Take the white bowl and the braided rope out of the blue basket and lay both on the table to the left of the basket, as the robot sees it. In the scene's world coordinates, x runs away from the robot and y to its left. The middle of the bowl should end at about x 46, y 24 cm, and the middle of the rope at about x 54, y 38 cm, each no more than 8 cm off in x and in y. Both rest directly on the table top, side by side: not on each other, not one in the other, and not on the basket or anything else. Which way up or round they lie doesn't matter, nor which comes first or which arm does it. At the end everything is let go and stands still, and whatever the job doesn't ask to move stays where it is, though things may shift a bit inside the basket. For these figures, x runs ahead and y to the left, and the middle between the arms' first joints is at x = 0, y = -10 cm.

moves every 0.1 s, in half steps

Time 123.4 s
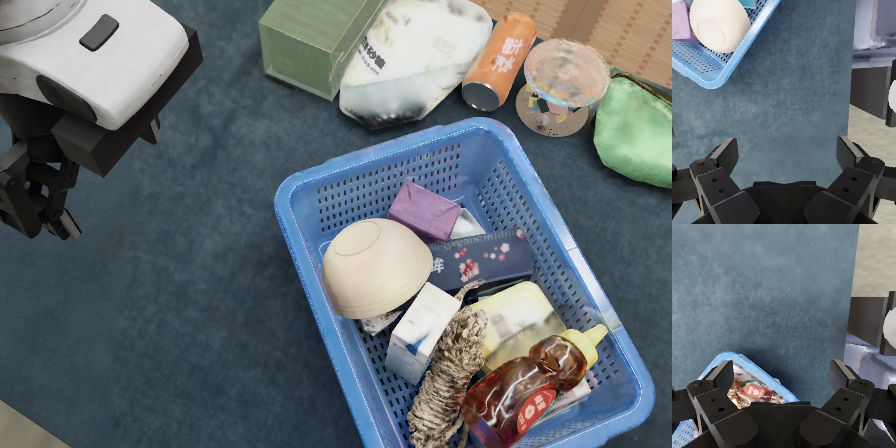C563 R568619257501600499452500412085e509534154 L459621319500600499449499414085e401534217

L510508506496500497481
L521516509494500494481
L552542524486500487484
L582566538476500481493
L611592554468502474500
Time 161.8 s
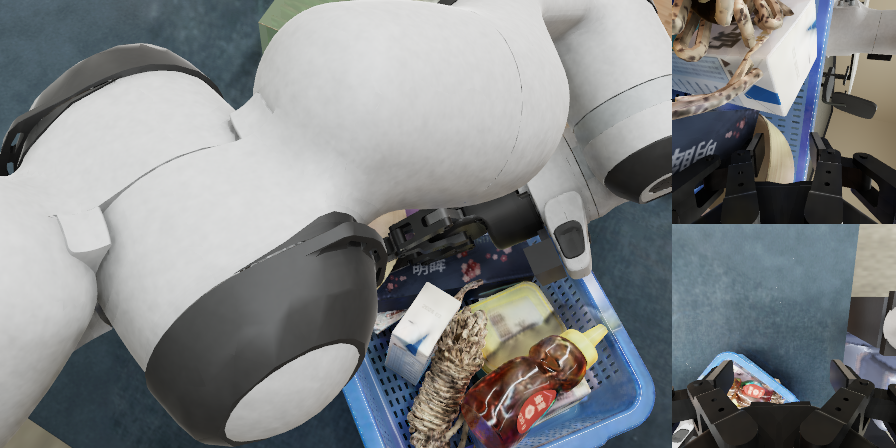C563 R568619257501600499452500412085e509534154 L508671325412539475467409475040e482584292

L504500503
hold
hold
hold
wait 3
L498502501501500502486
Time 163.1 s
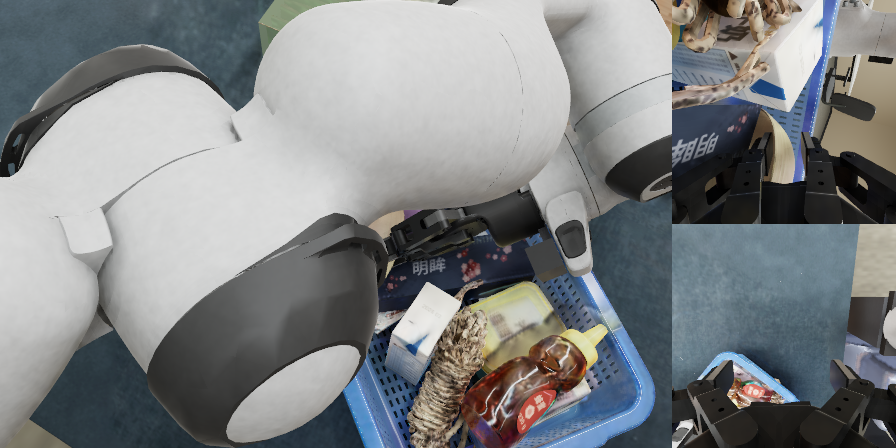C563 R568619257501600499452500412085e509534154 L508671326411540476468410469026e482584292

L492492498529492503500
L489490497530492502500
L488486495530492502500
L486484494529492503500
L485484492525492500500
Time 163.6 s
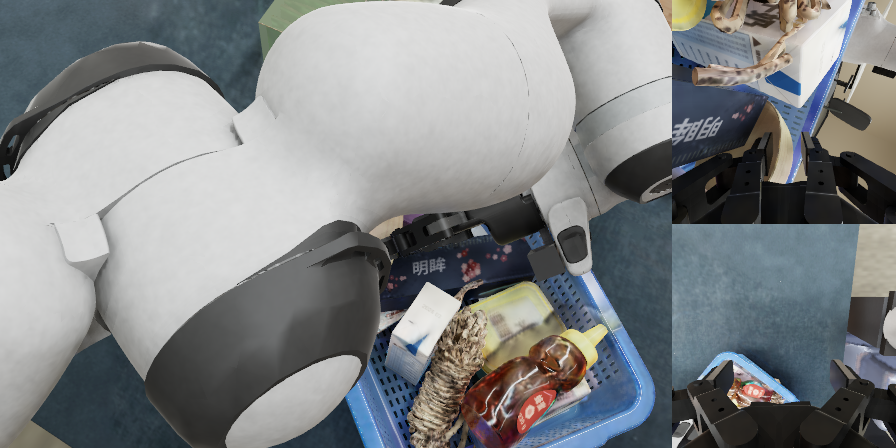C563 R568619257501600499452500412085e509534154 L508670327411541478473415454026e482582291

L485486492522494499500
L484488491518494499500
L485488490515496499500
L487488489511496499500
L487490489508498498500
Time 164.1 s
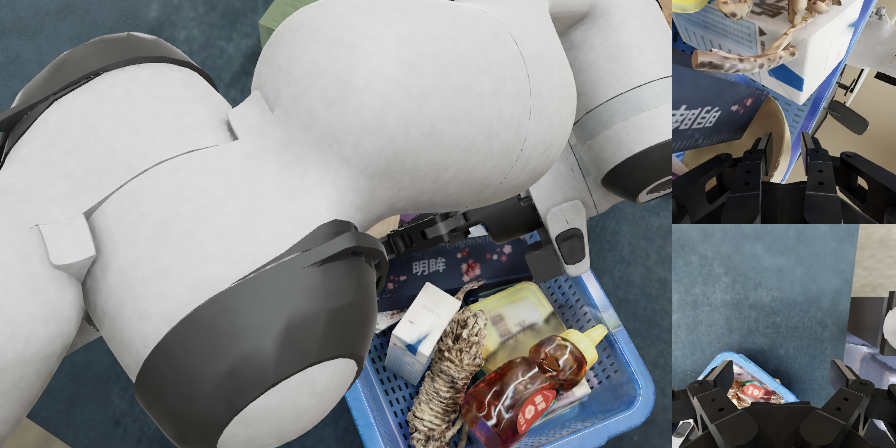C563 R568619257501600499452500412085e509534154 L507669327411542479474419448026e482580290

L490490490506498499500
L490492490505498497500
L490492490
L489496488
L489502488
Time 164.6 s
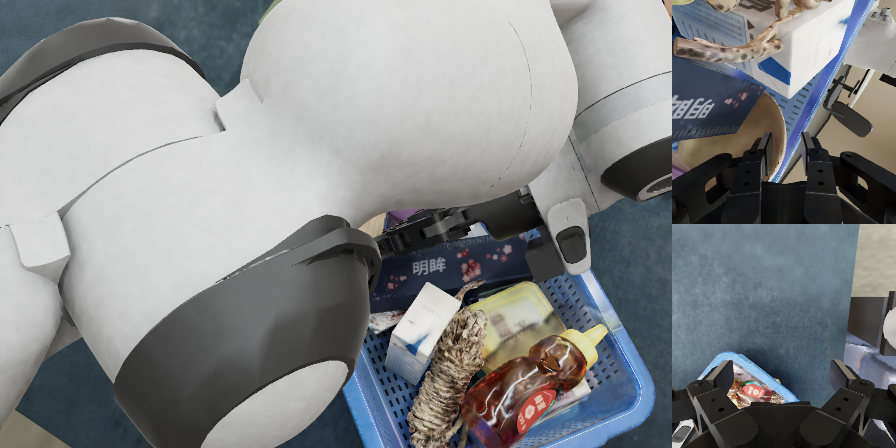C563 R568619257501600499452500412085e509534154 L507668327412544481473421445026e481576289

L492506489
L494508494
L499506498
L503504501
L505502502
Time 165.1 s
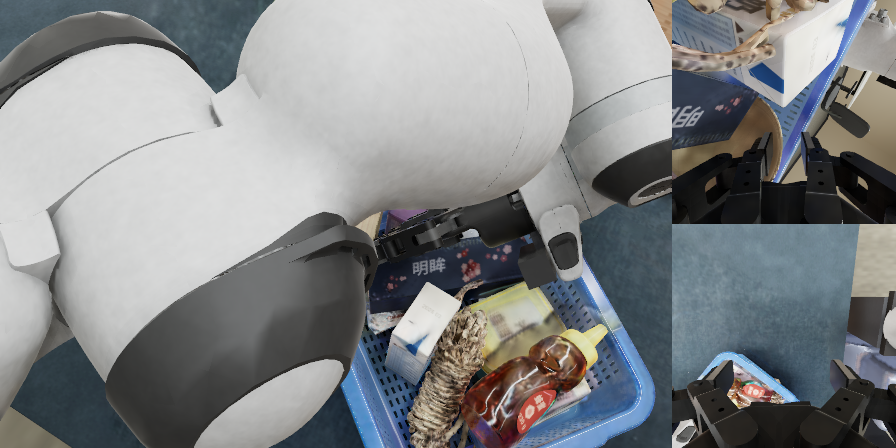C563 R568619257501600499452500412085e509534154 L506668325412543480474420446026e480575289

L505502502
L505500502
L505500502
L505500502
L505500502
L504500503
L504502503
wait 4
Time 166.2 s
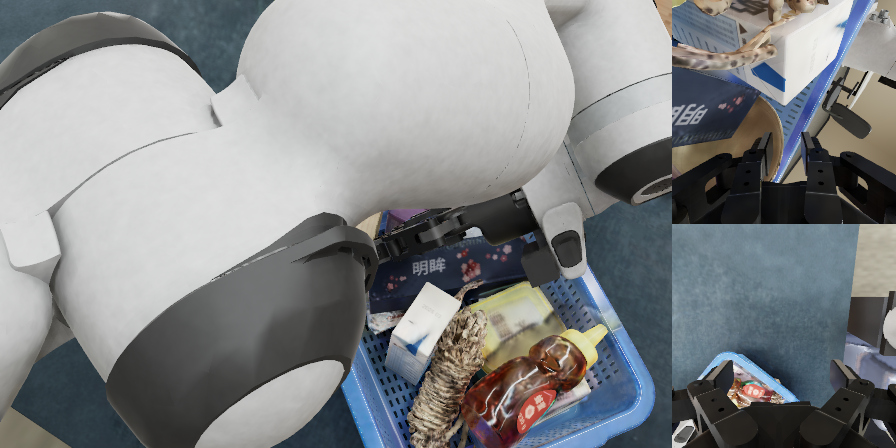C563 R568619257501600499452500412085e509534154 L506668326412544480473421445026e481575289

L498504501
L498504501497502499500
L496504500494504497500
L494506501490506494500
L494506501492506493500
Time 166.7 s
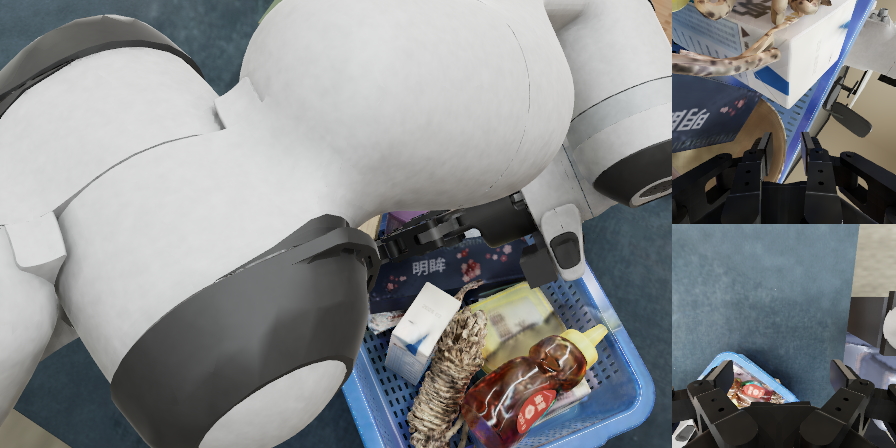C563 R568619257501600499452500412085e509534154 L506669326412544480472420447026e481576289

L494506501492506493500
L491504500494504494500
L490504498495504496500
L490502498495504496500
L490502498
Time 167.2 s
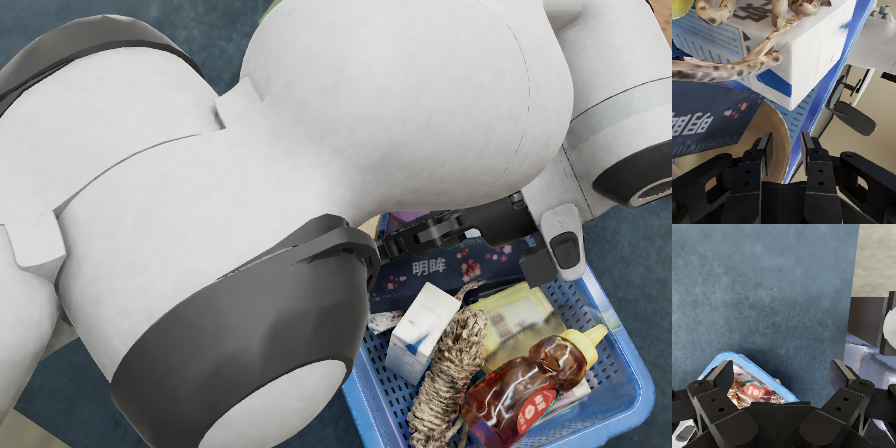C563 R568619257501600499452500412085e509534154 L506670326413544480470419449026e481576289

L490500498
L491494500
L492490502
L495490503
L497492504
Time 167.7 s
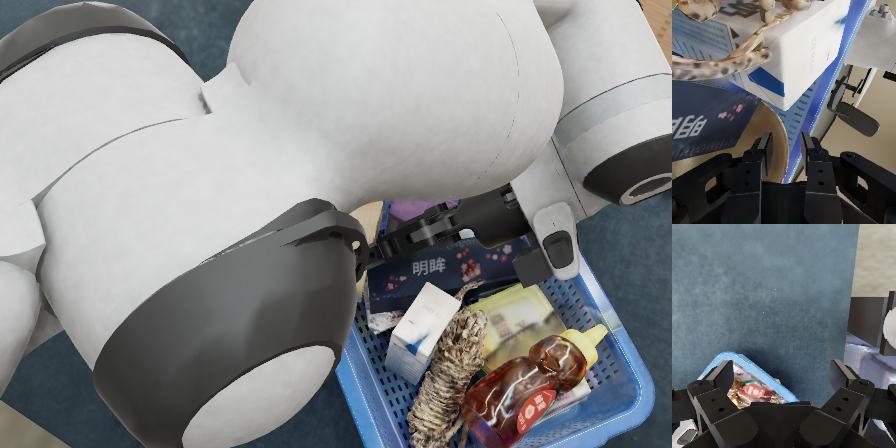C563 R568619257501600499452500412085e509534154 L505670325413545479469419451026e479574289

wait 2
L501504502
L501506502
L503504501
L503504501
L503504501
L503504501
L503504501
L503504501
L503504501
L503502501
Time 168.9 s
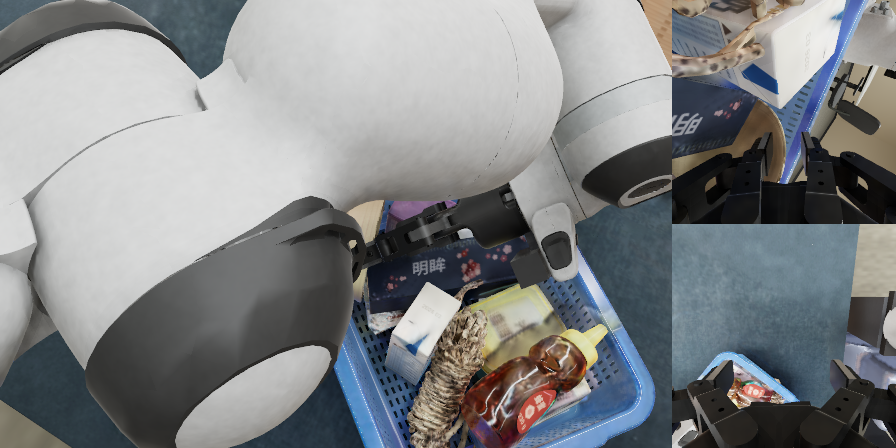C563 R568619257501600499452500412085e509534154 L505669325413545480469419451026e479573289

L503502501
L504500503
L504500503
L504500503
hold
hold
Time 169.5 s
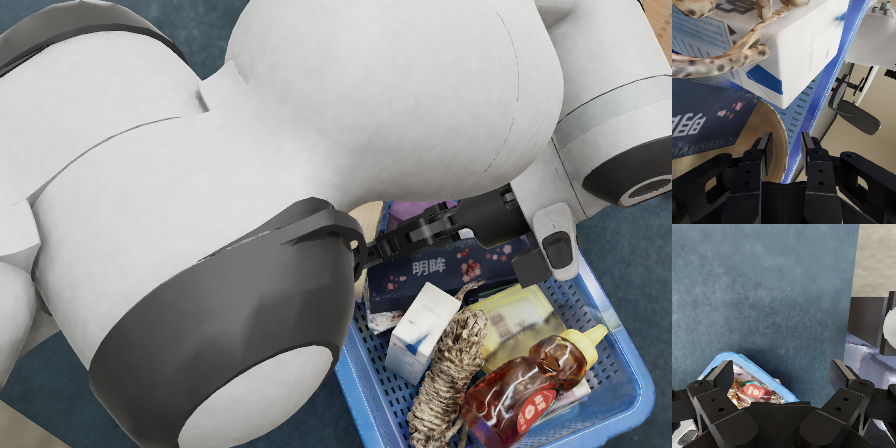C563 R568619257501600499452500412085e509534154 L505670326413546480468419451026e479574289

hold
L500498500501498502474
L499498498501498502474
L499498498501500502476
L499496498501500502485
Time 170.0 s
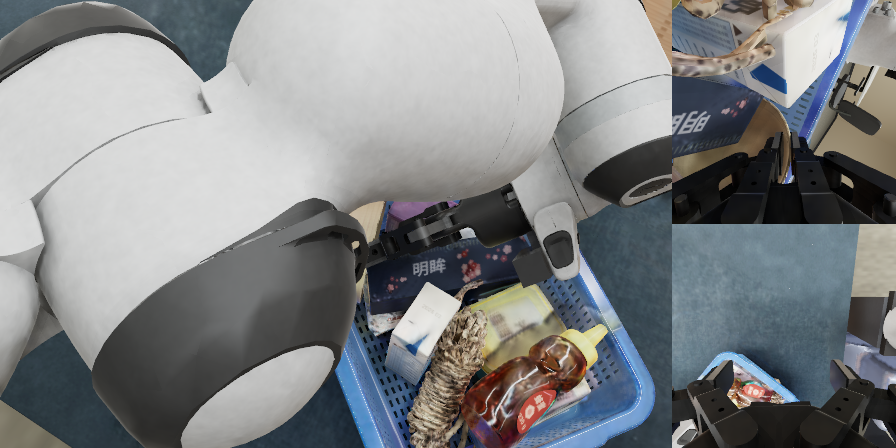C563 R568619257501600499452500412085e509534154 L506670326413546481468419451007e479574289

L498496496501498502493
L498496496501498502493
L498496496501498502493
L498496496
L498496496
L498496496
L498496496
L499498498
L499498498
hold
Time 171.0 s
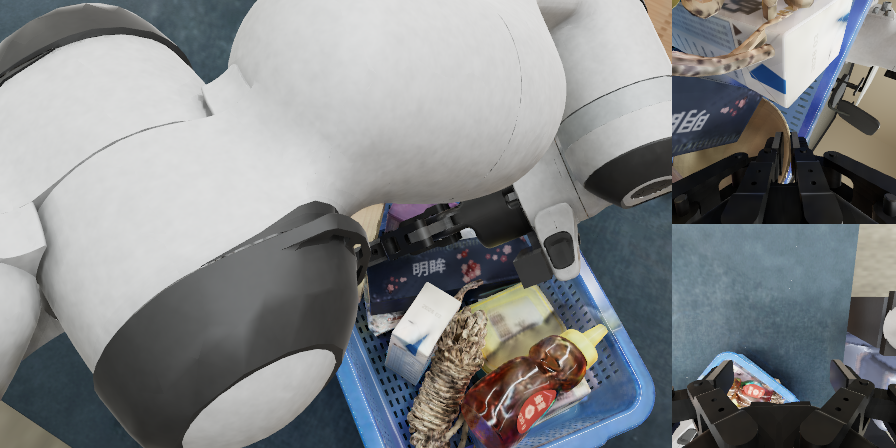C563 R568619257501600499452500412085e509534154 L505670326413545481469419450007e480574289

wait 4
L499500498498502501493
hold
L500498500501506506493
L500496500501510511493
L499496503501516515493
L501494506502520517493
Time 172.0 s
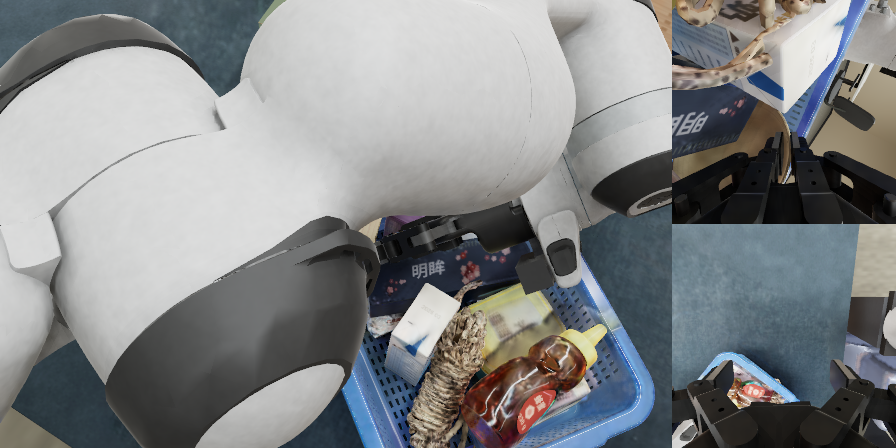C563 R568619257501600499452500412085e509534154 L506669325411542483471418450007e481576288

L501494511503522519493
L501492515501524520493
L499488519501522520493
L498488522499520519493
L499484523495516516493
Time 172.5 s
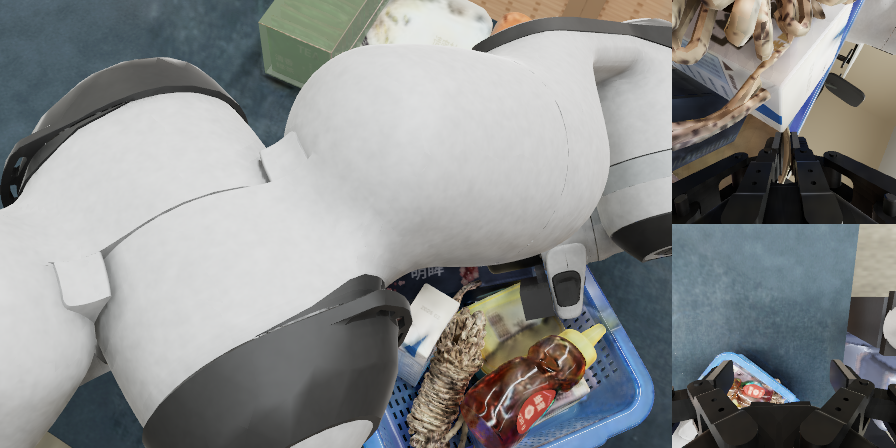C563 R568619257501600499452500412085e509534154 L506668325405532493476416452007e485580285

L500482525494514514493
L500480525491512514493
L500480525491512512493
L502480524492512511493
L502480521494512510493
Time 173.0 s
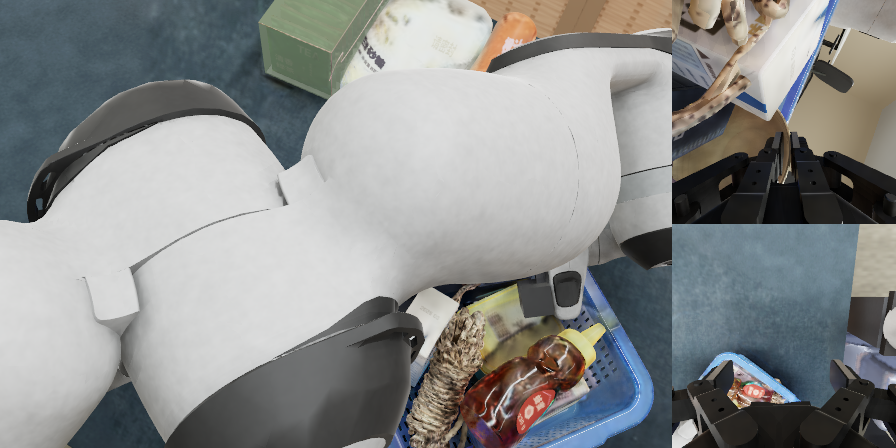C563 R568619257501600499452500412085e509534154 L505665326403524495481412456007e487583284

L504480520498510508493
L503480519499510507493
L503484519500510504493
L506482520500510504493
L506482520500510504493
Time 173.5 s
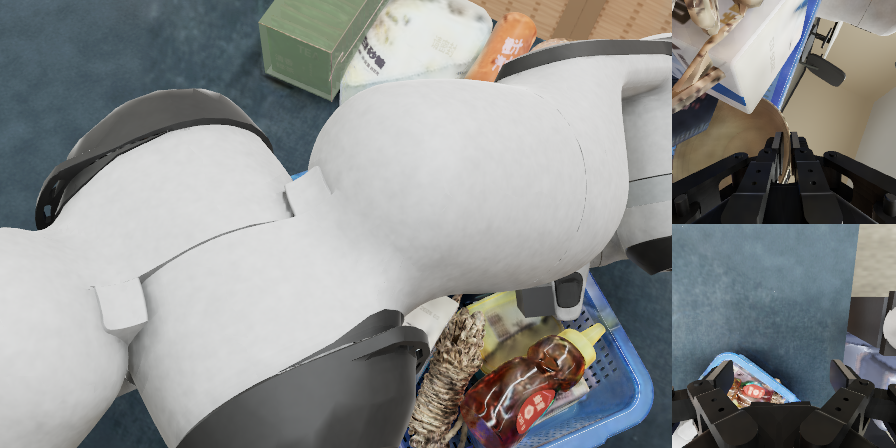C563 R568619257501600499452500412085e509534154 L505661326402519496485412456007e487584283

L506482520500508504493
L506484520500508504493
L506486520499510503493
L505492522499510503493
L506496520500508500493
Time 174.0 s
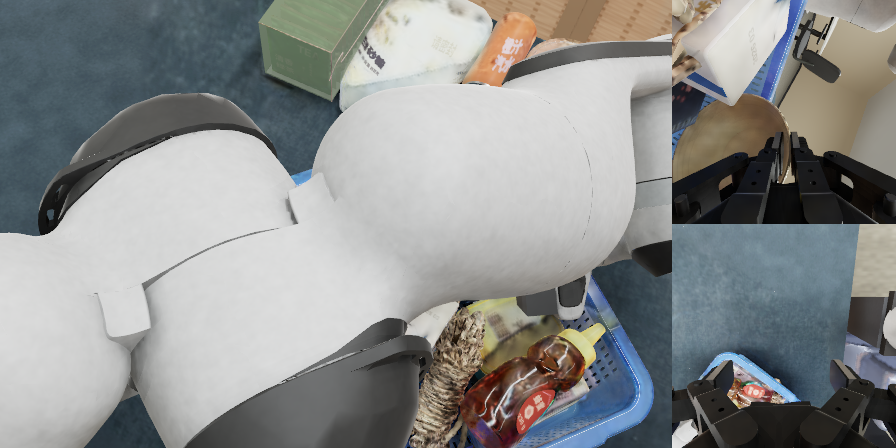C563 R568619257501600499452500412085e509534154 L505659326401516497487411455007e488584283

L506498520500508500493
L506500520499508498493
L506500520499508498493
L506500520499508498493
L507500517499506498493
L504504512
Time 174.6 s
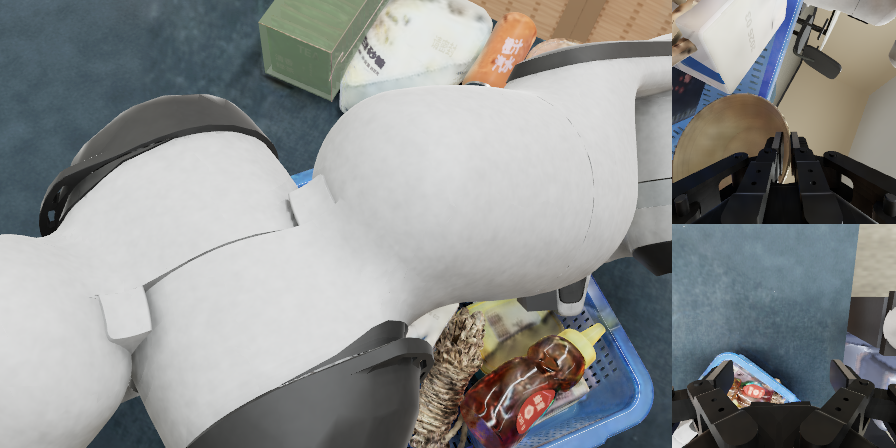C563 R568619257501600499452500412085e509534154 L505658328401516499486411456007e488584283

L504506507
L502506504
L501506502
hold
hold
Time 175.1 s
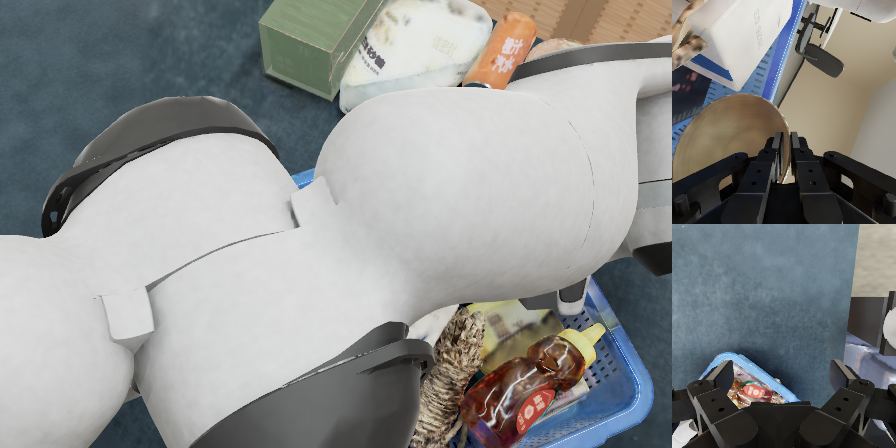C563 R568619257501600499452500412085e509534154 L506659328401517500485411456007e488584283

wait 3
L502486499
L504474500
L506454499
L508436498
L503424496497500499493
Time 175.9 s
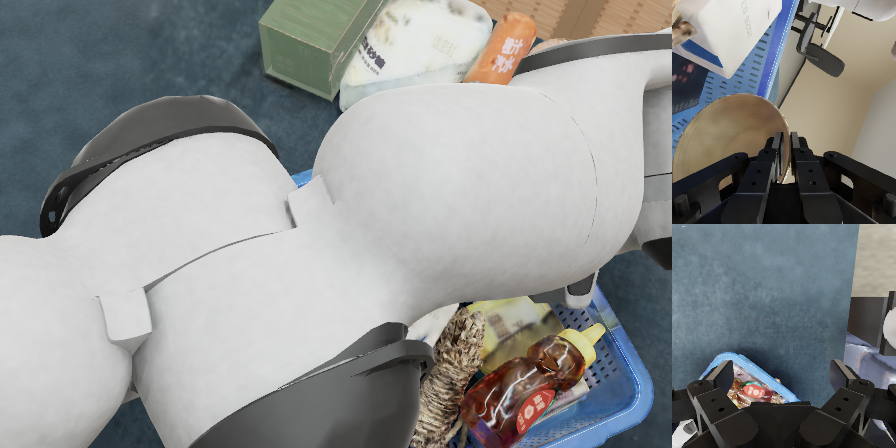C563 R568619257501600499452500412085e509534154 L507655329402518501484412456007e487583282

L499420494498498496493
L488418495494496485493
L478416496492494472493
L461416496487492459493
L447418494484488449493
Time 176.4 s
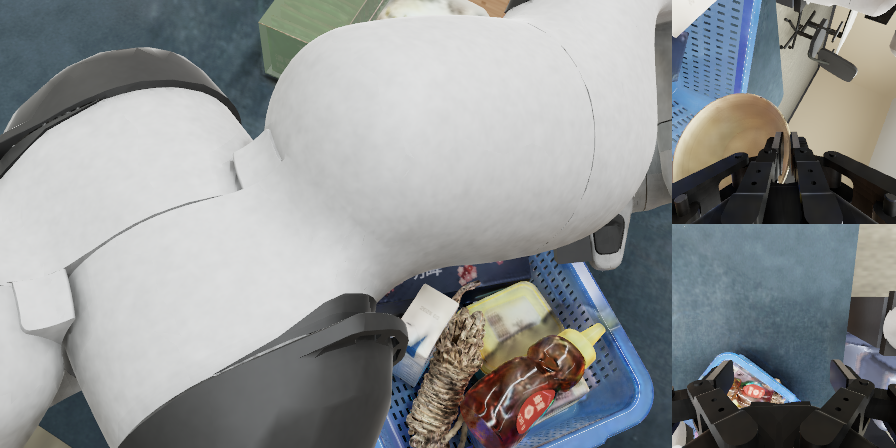C563 R568619257501600499452500412085e509534154 L509643331405530499473413458007e482572281

L433426493481488444493
L421436492481488444493
L408456490481488444493
L400472488481488444493
L393490487481488444493
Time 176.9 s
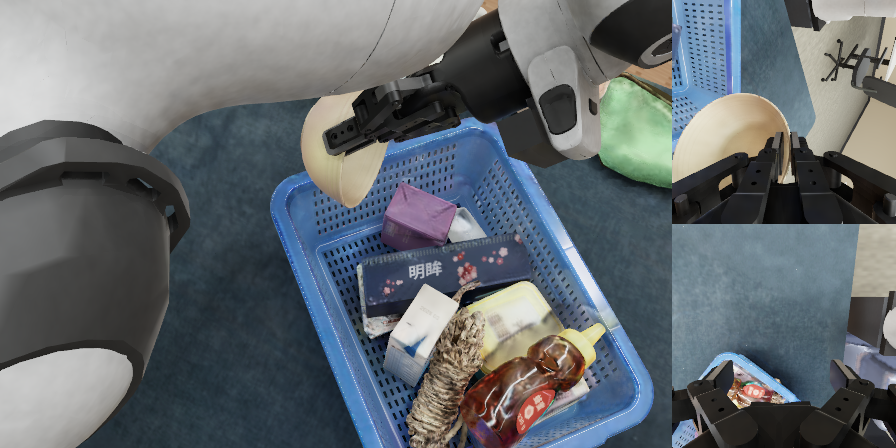C563 R568619257501600499452500412085e509534154 L499633337421560489447423465007e463549281

L391500488483488443493
L389506487483488443493
L390508486485488442493
L393508487485488442493
L396510488485486442493
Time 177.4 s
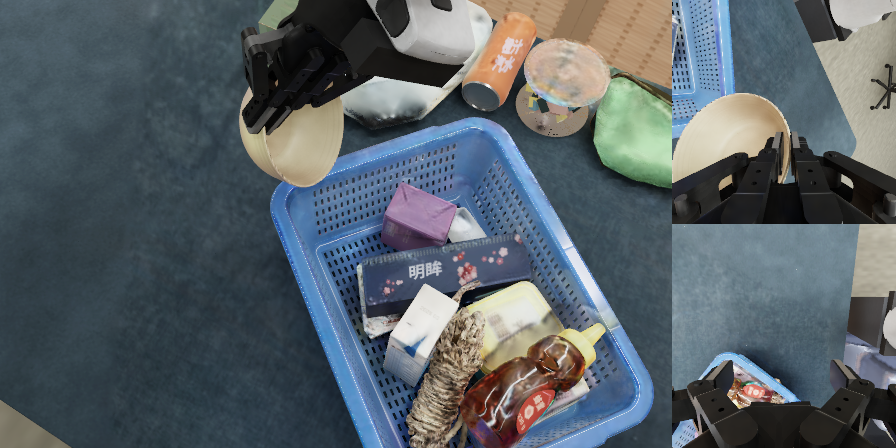C563 R568619257501600499452500412085e509534154 L484634342443579479427439468007e444536276

L400514488485486442493
L403518488485486442493
L407526491487486441493
L410530494487486441493
L411536495487486441493
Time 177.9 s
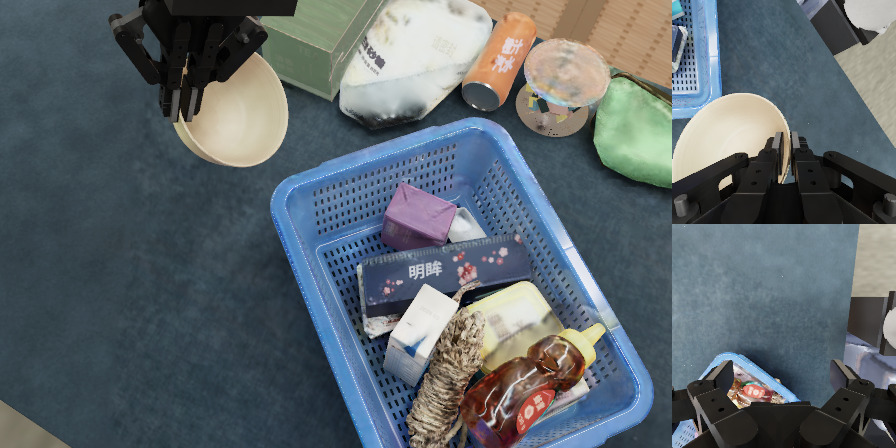C563 R568619257501600499452500412085e509534154 L464637347477592467411467468007e430530271

L415538498486486440493
L420542500486486440493
L427544503487484441493
L438552504487484441493
L448562505486486444493
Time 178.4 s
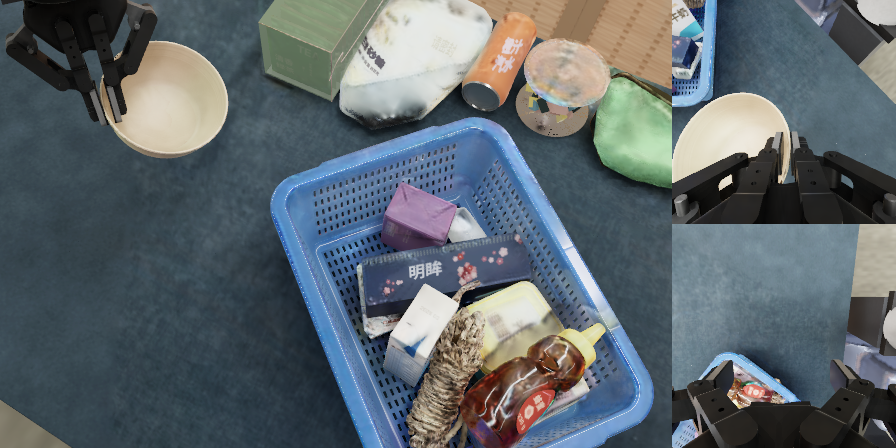C563 R568619257501600499452500412085e509534154 L447644351512590458406496465007e423531273

L463598504485486447493
L474628503485486451493
L492644498487488459493
L503646496488490465493
L512630496492492477493
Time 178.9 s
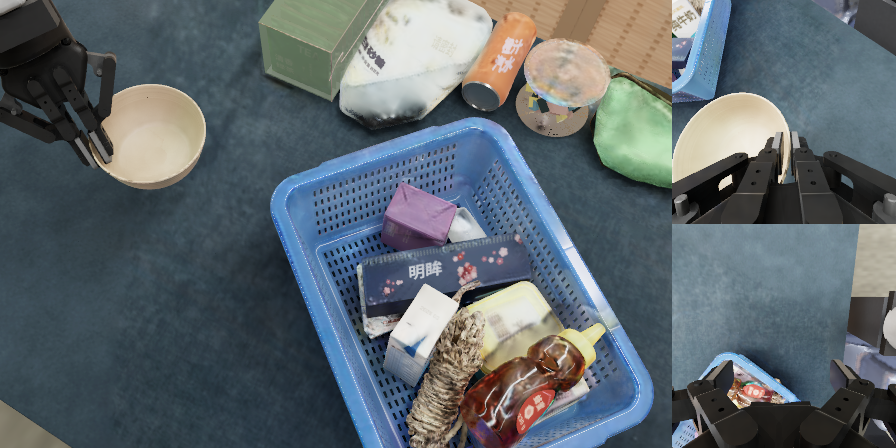C563 R568619257501600499452500412085e509534154 L440666351537580453410518461007e424538289

L515612499494492485493
L516582505497492490493
L517560507499492494493
L515540508499492494493
L514528506500492496493
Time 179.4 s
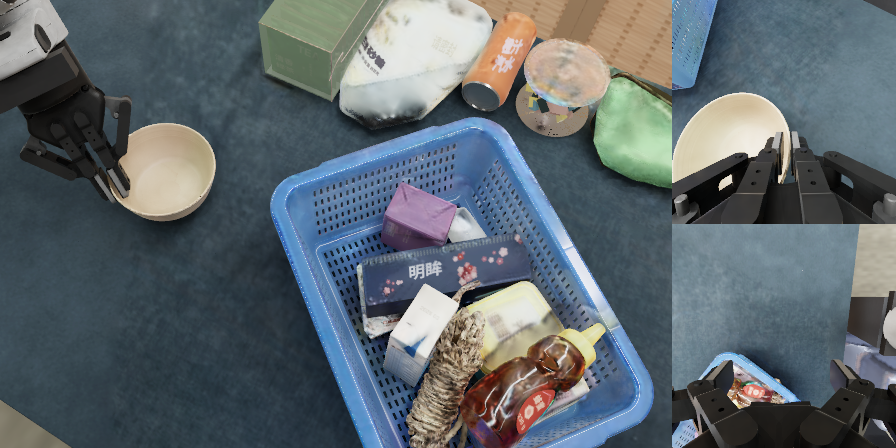C563 R568619257501600499452500412085e509534154 L440681351538578451410520461007e426545299

L514520504499490494493
L513520502499490494493
L512514501499490494493
L512510501500490496493
L512504501500490496493
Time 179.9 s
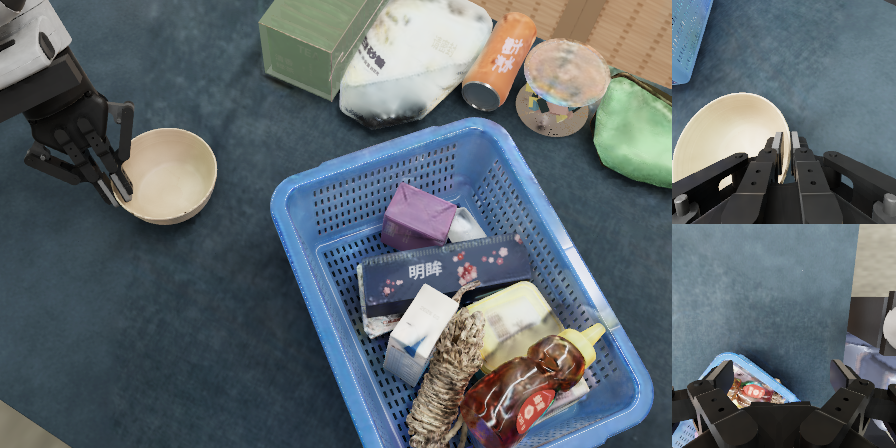C563 R568619257501600499452500412085e509534154 L440684351539578451410520461007e426546301

L513502500500490496493
L513502500500490496493
L513502500500490496493
L510502497498492496493
L504502495499494498493
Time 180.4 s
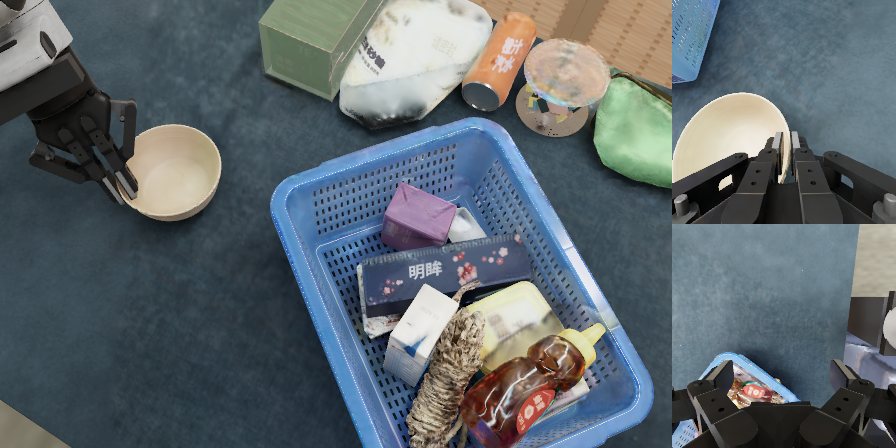C563 R568619257501600499452500412085e509534154 L442684352542578453412522458007e425546301

L502502495
L502500495
L502500495
L502500495
L502500495
L502500495
L502500495
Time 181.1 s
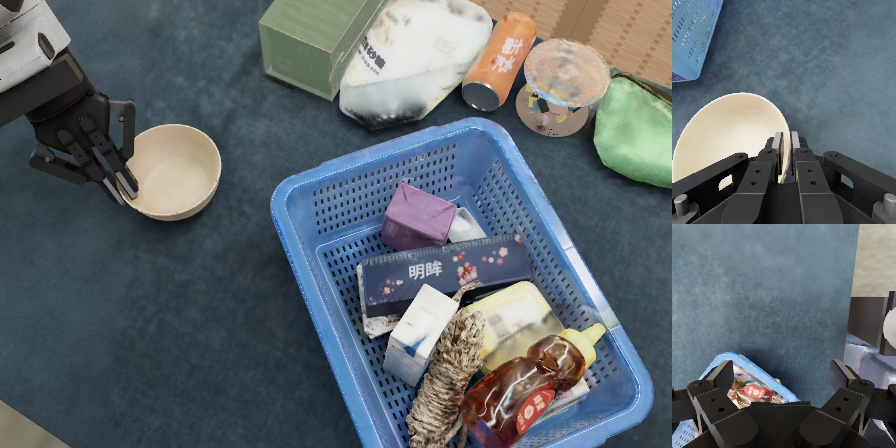C563 R568619257501600499452500412085e509534154 L442684352543577453412522457007e425546301

L502500495
L502500495
hold
hold
hold
hold
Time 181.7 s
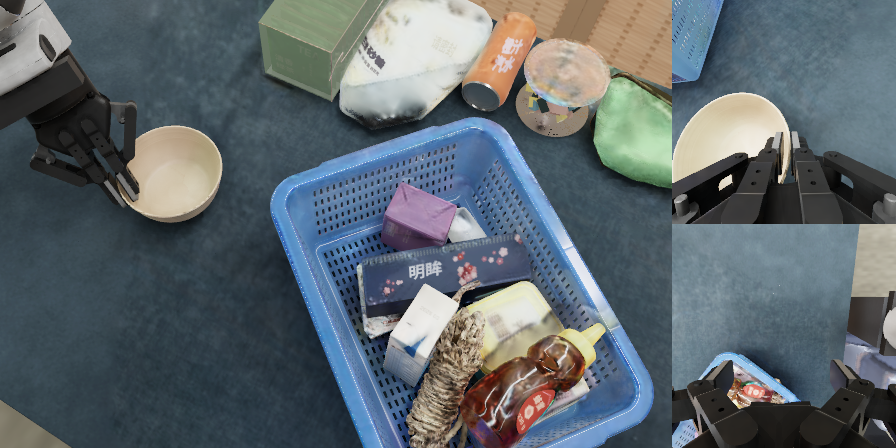C563 R568619257501600499452500412085e509534154 L442684351543577453413522457007e425546300

L499500498500502500540
L500500500500502500540
L498500501500502500540
L498498505500502500540
L498498508500500500537
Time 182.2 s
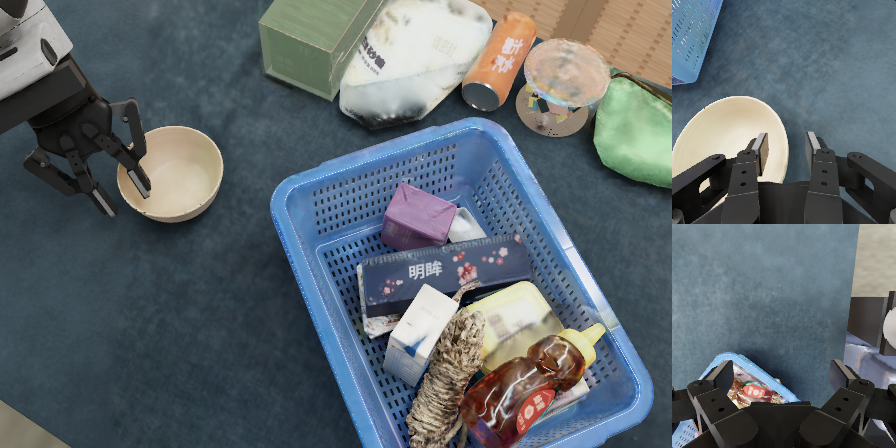C563 R568619257501600499452500412085e509534154 L442684350543577453412522457038e425546300

L498498508500500500528
L498498508500500500520
L498498508500500500512
L497498506
L496498505
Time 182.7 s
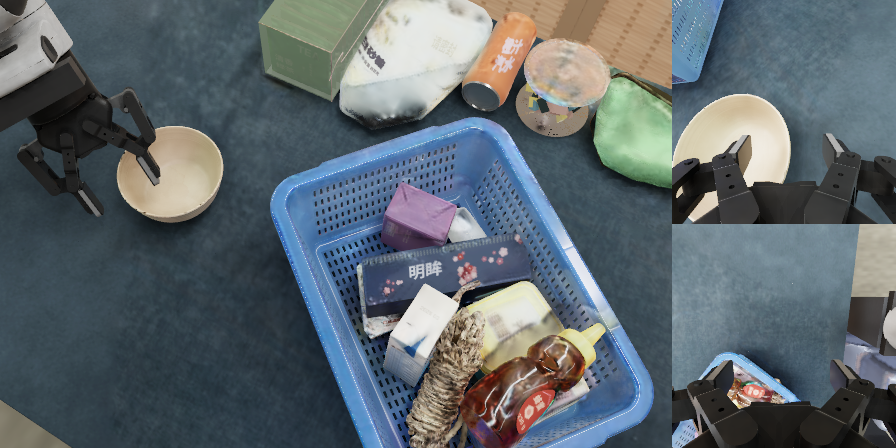C563 R568619257501600499452500412085e509534154 L442684351543577453412522457062e425546300

L496500502
hold
hold
hold
hold
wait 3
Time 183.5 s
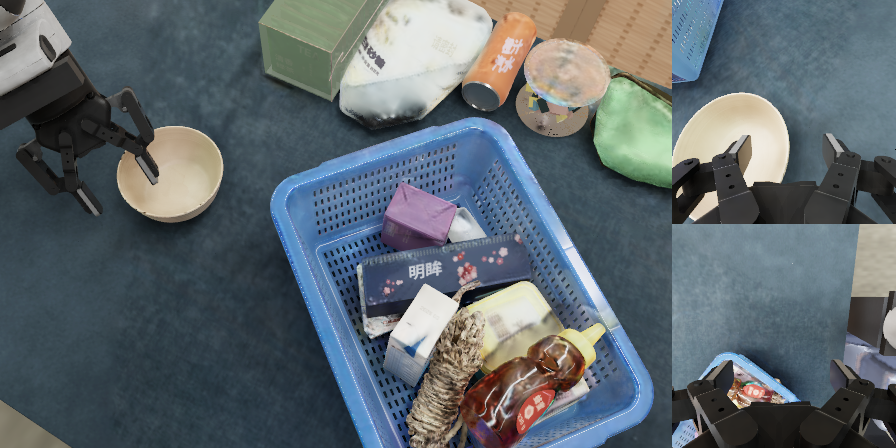C563 R568619257501600499452500412085e509534154 L442684351543577453413522457062e425546300

L500484500
L500470500
L500428500
L500390500
L510346493
